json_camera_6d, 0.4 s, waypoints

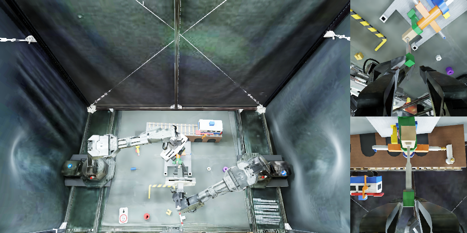R 26 253 1039, -2 -75 66, -100 -5 -8, 15. L 10 206 1004, 7 57 82, 67 -63 38, 28. Camera 1228, 0 -44 -90
{"right": {"position": [0.026, 0.253, 1.039], "rotation": [-0.095, 0.655, 0.749, -0.995, -0.051, -0.082], "gripper": 0.015}, "left": {"position": [0.010, 0.206, 1.004], "rotation": [-0.735, -0.525, 0.429, 0.674, -0.631, 0.384], "gripper": 0.028}}

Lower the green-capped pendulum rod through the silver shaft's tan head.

{"right": {"position": [0.029, 0.256, 1.045], "rotation": [-0.142, 0.654, 0.743, -0.990, -0.074, -0.124], "gripper": 0.000}, "left": {"position": [0.010, 0.206, 1.004], "rotation": [-0.735, -0.525, 0.428, 0.674, -0.630, 0.385], "gripper": 0.029}}
